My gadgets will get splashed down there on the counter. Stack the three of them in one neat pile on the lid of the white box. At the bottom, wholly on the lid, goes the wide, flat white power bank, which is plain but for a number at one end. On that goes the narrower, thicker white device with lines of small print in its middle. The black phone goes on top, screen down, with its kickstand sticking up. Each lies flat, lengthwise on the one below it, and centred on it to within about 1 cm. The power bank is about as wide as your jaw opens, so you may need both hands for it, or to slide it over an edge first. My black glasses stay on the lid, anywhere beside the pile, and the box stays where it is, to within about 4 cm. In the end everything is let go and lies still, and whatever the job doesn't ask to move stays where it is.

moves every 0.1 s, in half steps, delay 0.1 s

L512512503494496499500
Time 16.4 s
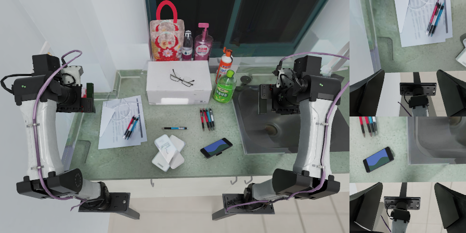C558 R588652353498588547600502500087 L411649353499587550600501499087

L525522507490492497500
L561552511478480495500
L587578514470466497500
L614600509467452506500
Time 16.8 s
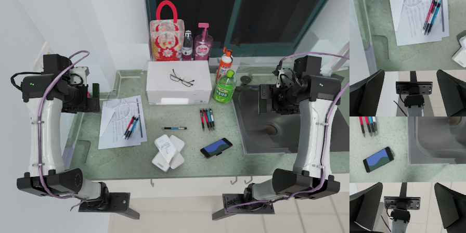C558 R588652353498588547600502500087 L420655354500591542600499501087

L622606506470440515500
L623604496485434526500
L618600490498432536500
L611598483517434540500
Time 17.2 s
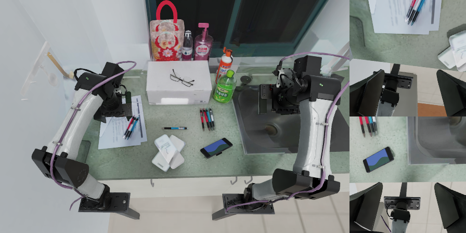C558 R588652353498588547600502500087 L444673353485596525598511519087

L607594484533440544500
L604592486550448540500
L606590492564456538500
L606586490577466529500
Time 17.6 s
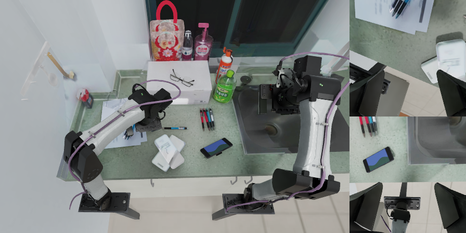C558 R588652353498588547600502500087 L467689347462586534589525538087

L608582489586476520500
L599568483588486508500
L593556481587494500500
L564534489571498496500
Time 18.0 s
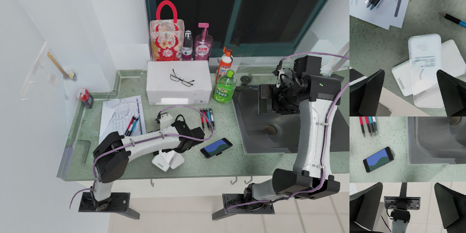C558 R588652353498588547600502500087 L487704340455567560586515548087

L541516497557500495500
L511500509538498498500
L494490515526498503500
L486492514517498508500
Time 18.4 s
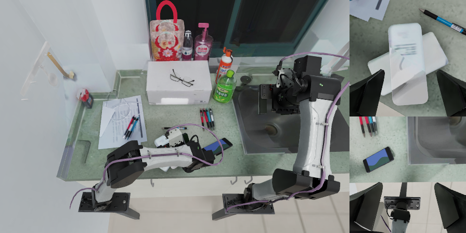C558 R588652353498588547600502500087 L494707339459556572586499550087

L483494510511500511500
L483496508509500513500
L481498506506502515500
L481498504504502515500
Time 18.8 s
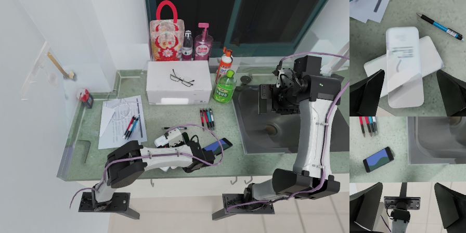C558 R588652353498588547600502500087 L494707340459554574586496551087

L482496500502502514500
L486494498501500510500
L488496497499500508500
L494498497
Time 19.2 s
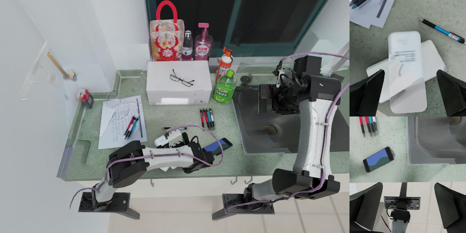C558 R588652353498588547600502500087 L492707340456550575586500551087

hold
hold
hold
hold
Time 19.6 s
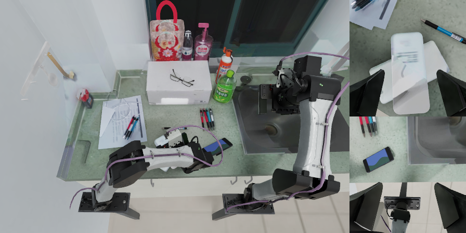C558 R588652353498588547600502500087 L492707340456550574586501551087

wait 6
L502510500
L500520500
L498540500
L494560499
L496570500
L502568502
L507552505501498492500
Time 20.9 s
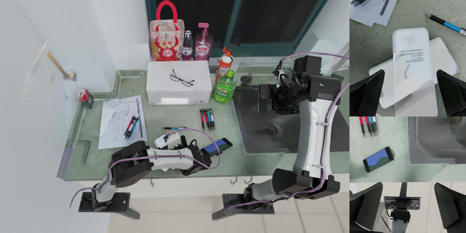C558 R588652353498588547600502500087 L490714340454550574586504551087

L507540505501498492500
L506526503501498494500
L502518502
L500514502
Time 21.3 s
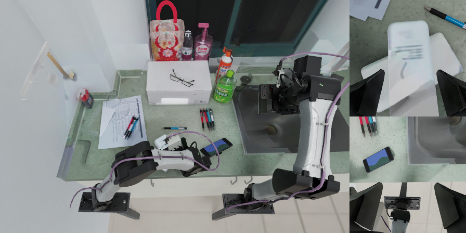C558 R588652353498588547600502500087 L491718340455550574586503551087

L500512502
L500512502500498496471
L500512502500500496471
L500512500500500496481
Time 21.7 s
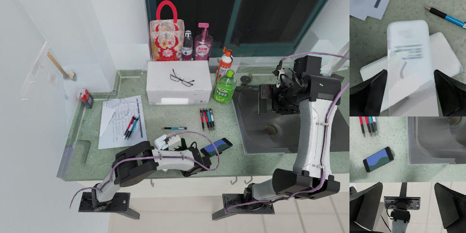C558 R588652353498588547600502500087 L491718340455550574586502551073

L498510500500500496486
L498510498498498496486
L500510496496498496486
L500500496496498496490
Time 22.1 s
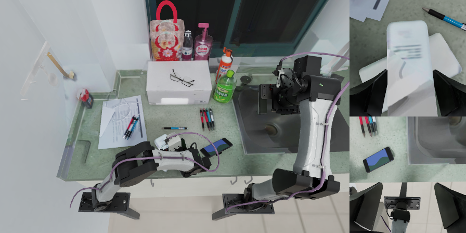C558 R588652353498588547600502500087 L491718340456548576587501550073

L500490496496498496490
R487510509498502502500 L500460496496498496490
R476520515495506505500 L502430496496498496490
R439548535487514511494 L500390498495496495490
R412574550480522516494 L496350500495496495490
R380600558474532515490 L468324516491494495490
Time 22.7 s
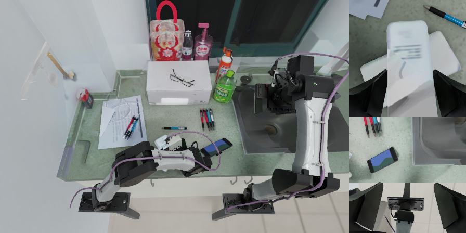C558 R582655355495589545600506499084 L492716339455552573586502551073

R366610557472542513493 L436312531484492496490
R356612545477548507490 L388326545468490494490
R353612535481552504494 L357344550457490491490
R356610527486552500491 L340360542452500482490
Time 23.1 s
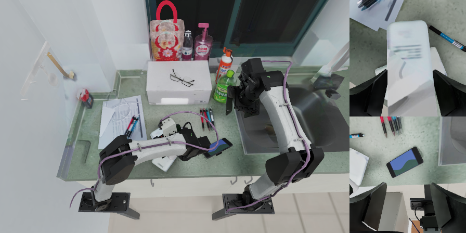C558 R556674362495596529598510485070 L483696347454566560580503560073

R360606526488554497494 L339368529453512474490
R366606529491552493491 L349384517466530468490
R370606527493550489494 L368398513478542461490
R372602523499548490491 L385418521500552462490
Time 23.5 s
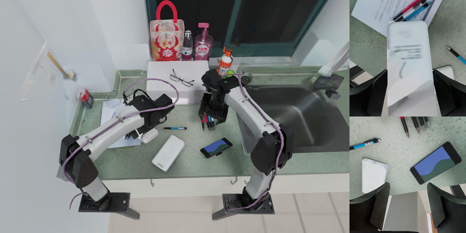C558 R532693364503598519594504467060 L454681352463583541579505561073

R373594521505546489495 L399426534518560464490
R388590511507542491494 L406432549541566475490
R405592503507536491500 L410428564558570485490
R440588497507530491500 L411416570574570503490
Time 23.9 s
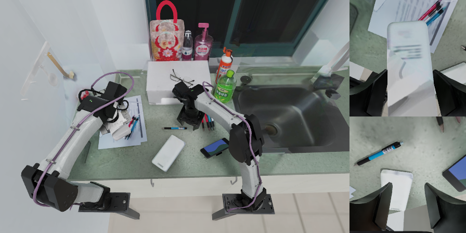C558 R512709365510598519588500453052 L431679353482588545589495546073

R462582500507522493500 L409400576585568516490
R482574500507516495500 L421388571588562526490
R496576496503512492500 L430378568589556535490
R503566492501508492500 L456378563579546531490
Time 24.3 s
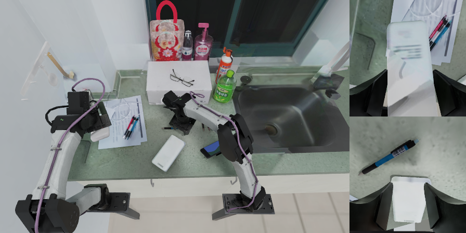C558 R506718365511597521585502447052 L415679354488578561596493528073

R503554492501504492500 L475380559571538528490
R505538491501504492500 L493384556562530521490
R507528491499502492500 L502388551557522515490
R509522489497502490500 L507392547551516510490
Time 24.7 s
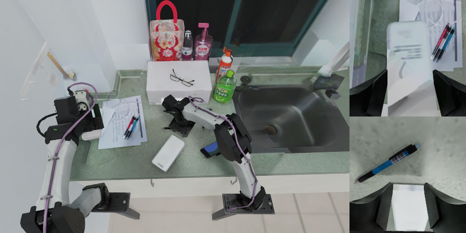C558 R505723366510597522583504445052 L410677357491569571599499513073

R512522487497502490500 L505392545549512508490
R512522485497502490500 L503394543550510506490
R512522485495502489500 L503394541548510506490
R512520487495502491500 L501400540546508505490
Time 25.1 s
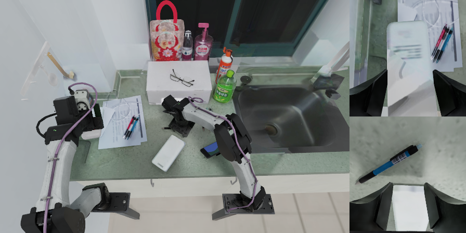C558 R505723366511597523583503445052 L410676357493567574599499511073

R511514489497502492500 L500414538539506507490
R509506491 L498430536532502506490
R507500493 L494446532524500505490
R505498493 L495460526518500502490
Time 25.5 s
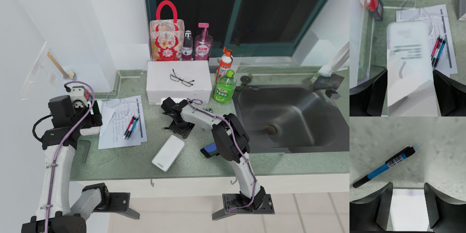C558 R506726365514596522583501444052 L411668360494557582600500507073

R507498495 L496474518512500501490
R504498496 L497488510506500501490
L498498504
hold
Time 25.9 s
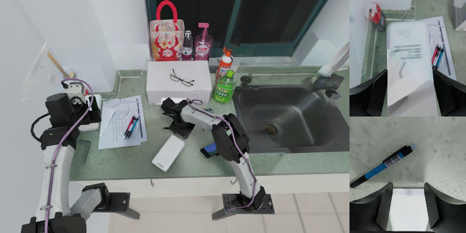C558 R507726364515596521583499444052 L411664362494552585600500507073

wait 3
R496500498500498502500
R495502495
R493506491498496500500
R489506491
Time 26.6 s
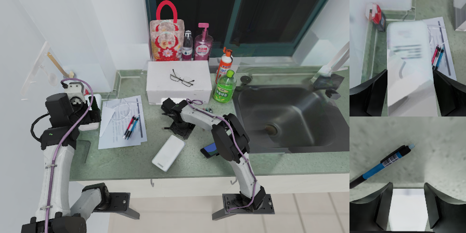C558 R507726364516597521583498444052 L411664362494552585600500507073

R489504493
R493504495
R494504497
R496504498
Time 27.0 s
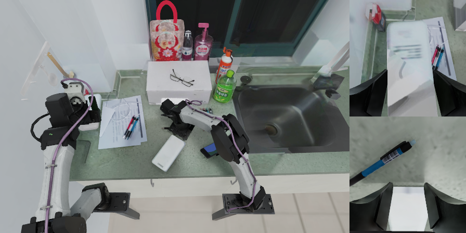C558 R506726363516597521584498445052 L411664362494552585600500507073

R496504498
R496504498
R496504500
R496502500
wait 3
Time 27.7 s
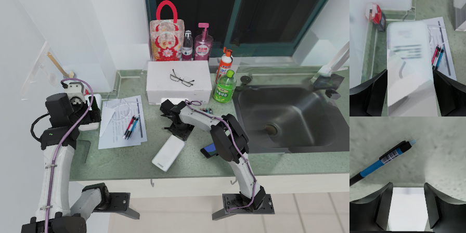C558 R506727362516597520584498445052 L411664362494552585600500507073

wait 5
R491498495500496502500
R485498490500494502500
R471498476500490502500
R460498465500486502500
R453498456500482502500
R451498452500482502500
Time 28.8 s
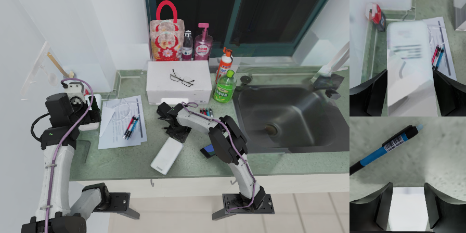C558 R502727359515597521586498450052 L411664362494552585600500507073

R453498452500482502500
R455498452500482502500
R459498453500482500500
R461498453500484500500
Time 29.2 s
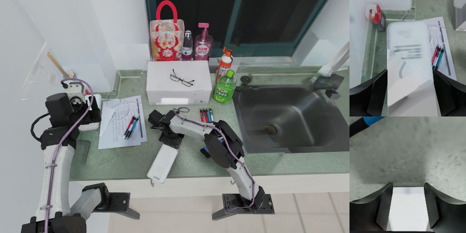C558 R493727349512597523592498460052 L411664362494552585600500507073

R470498464500486500500
R479498475500490500500
R489498491
R496498500
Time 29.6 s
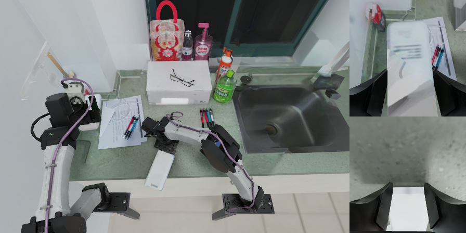C558 R489727344511597523594498466052 L411664362494552585600500507073

R501496508500500500500
R507492513500502502500
R510468519500504502500
R513444526500506502500
R508410517504498500500
R507384507506488499500
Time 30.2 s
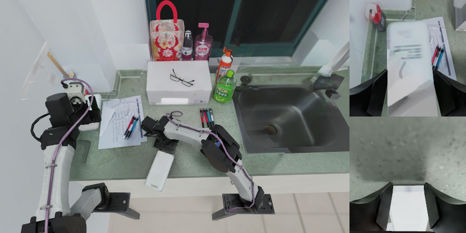C558 R488723345510597523594499466052 L411664362494552585600500507073

R502388482515460496500
R496392467523434495500
R488406448535406490506
R485426442546388487506
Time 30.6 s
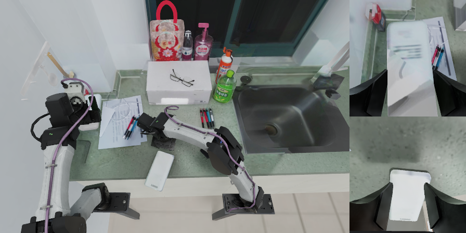C558 R486712339505595530600497491053 L411664362494552585600500507073

R484442452556380484509
R476446465564378485505
R463446475572380486507
R450444478576382489505
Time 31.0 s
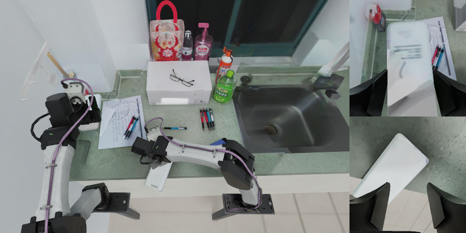C558 R486710324491588547584481551063 L411664362494552585600500507073

R443446475582386487508
R439446471588390488505
R442440463592398489508
R445430457596404491505
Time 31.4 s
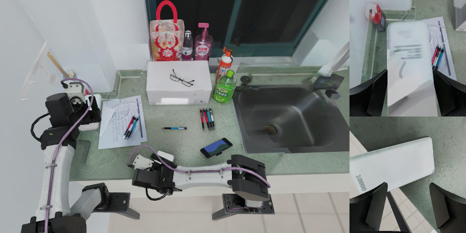C558 R481713313468573560535451580072 L411664362494552585600500507073

R443422457595416495508
R445420457593426499505
R447422457588438502507
R453430456586448504500
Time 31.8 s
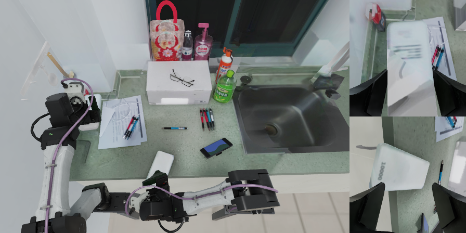C558 R476712301444554563491420559081 L411664362494552585600500507073

R463444457578460505506
R475464459570470504500
R485488472553482508500
R490502481537490512500
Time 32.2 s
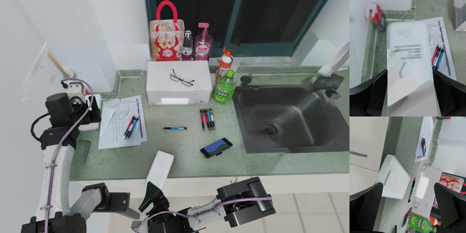C558 R472712293431538562475408529086 L411664362494552585600500507073

R495518493522498517500
R496526498510502519500
R500516502504504521500
R502504502502504520500
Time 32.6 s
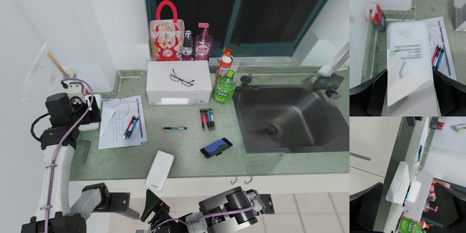C558 R472721290428532562471405515086 L411664362494552585600500507073

R502484504500506520500
R501478506500506520500
R503474508500508516500
R503478508500508514500
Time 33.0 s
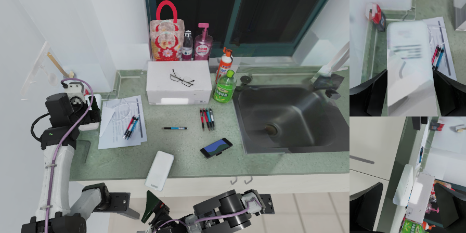C558 R471723289426529561475404515086 L411664362494552585600500507073

R505480509501508512500
R505480509501506512500
R505484509501506510500
R503488506501504508500
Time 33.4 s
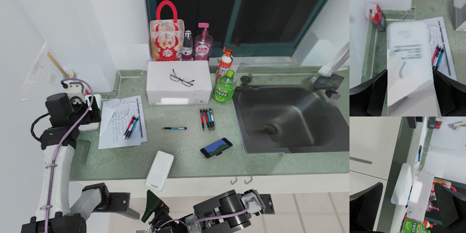C558 R472721290427527563478404515086 L411664362494552585600500507073

R500490504
R500496502
hold
hold
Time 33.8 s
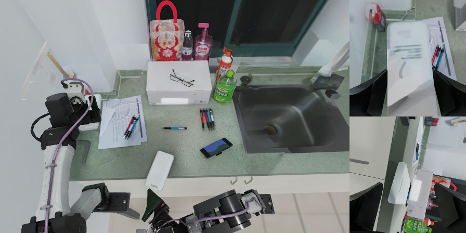C558 R472720290427524564481403515086 L411664362494552585600500507073

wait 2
R501506506500502498500
R501508512500504498500
R503512527500512498500
R504514539498518498500
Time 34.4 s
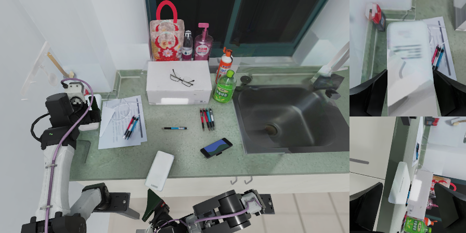C558 R472721290427525564480403515086 L411664362494552585600500507073

R504510553498520500500
R501506559498522502500
R501502557498520504500
R500500552498518504500
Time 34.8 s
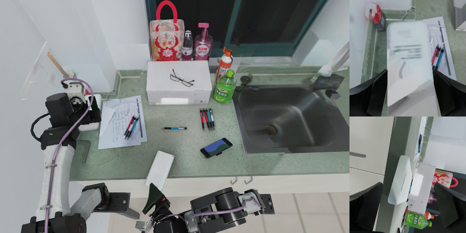C558 R474722298433525570480403516086 L411664362494552585600500507073

R499498542498514504500
R496498532496512504500
R494498519496508504500
R493498511498506504500
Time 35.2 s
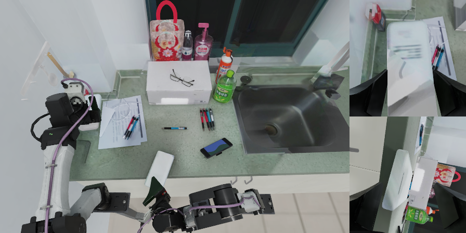C558 R475723304438525574481403517086 L411664362494552585600500507073

R491496507498504504460
R491496505498504504460
R491496505498504504460
R491496505498504504460
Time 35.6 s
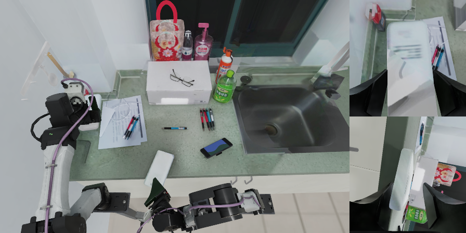C558 R475723304438525574481403517042 L411664362494552585600500507073

R491496505498504504460
R493496505498504504478
R498504502496500502485
R500506500496500500485
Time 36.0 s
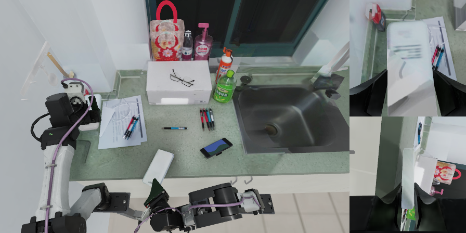C558 R474721305439524576483403517016 L411664362494552585600500507073

R500506500496498500485
R500498500
R500490500
R500466500
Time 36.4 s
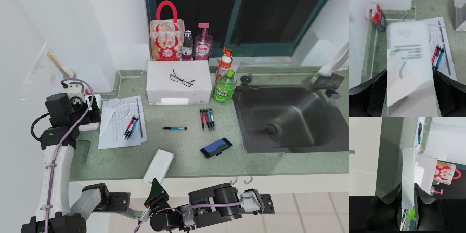C558 R474722305440524576482403517016 L411664362494552585600500507073

R498444498
R496410498
R494382497
R493366509
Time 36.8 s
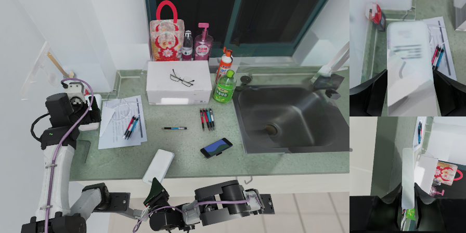C558 R474715305439528574481404521016 L411664362494552585600500507073

R491362521502498504490
R486370547500494504490
R482376564498490504490
R482382588499482506490
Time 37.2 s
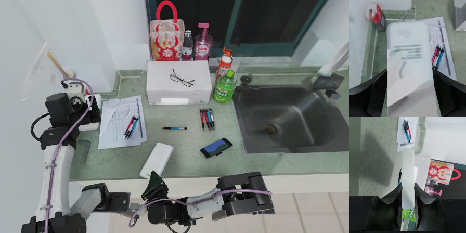C558 R474701312439530573484405526016 L411664362494552585600500507073

R478382600501476508490
R475382606506468515490
R472382605512464520490
R466388605522458523490
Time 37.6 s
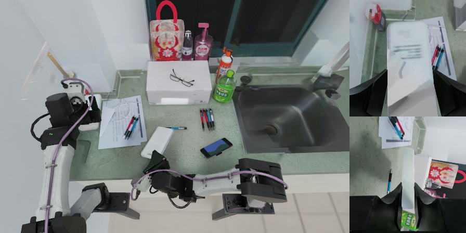C558 R475694330437534570484407532016 L411664362494552585600500507073

R462388604529456530490
R461386608540454535490
R461390608548452538490
R467402593554454535490
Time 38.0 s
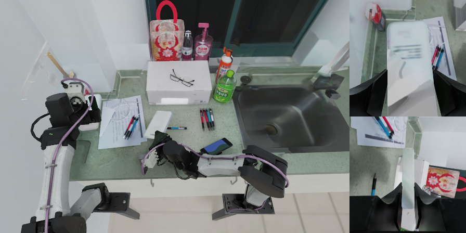C558 R477691351429531563486406531016 L411664362494552585600500507073

R473402573559456533490
R471386541559462531490
R471374521559466531490
R468372502555474529490
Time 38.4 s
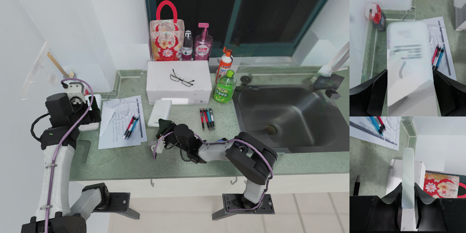C558 R479694367420523556488403523016 L411664362494552585600500507073

R469378492549480526490
R471388489544484523490
R477392491542488521490
R479396493540490521490
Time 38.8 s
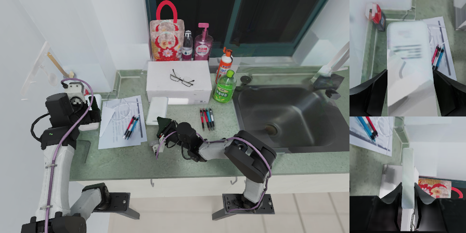C558 R477692367417519552490402519016 L411664362494552585600500507073

R481396494540490521490
R482400496538492521490
R486408498534494520490
R490418501528498519490
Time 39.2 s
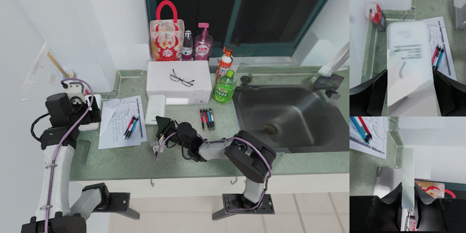C558 R476688366415513550491401511016 L411664362494552585600500507073

R494430503522500517490
R496446502514500514490
R500462500509500511490
R500476498505500507490
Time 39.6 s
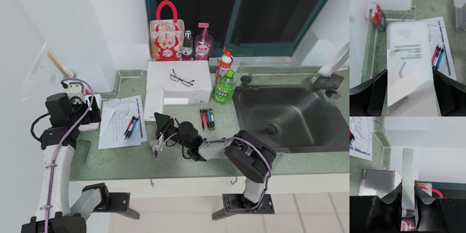C558 R475681367414505551496400503016 L411664362494552585600500507073

R502486498
R502494498
R502496498
hold
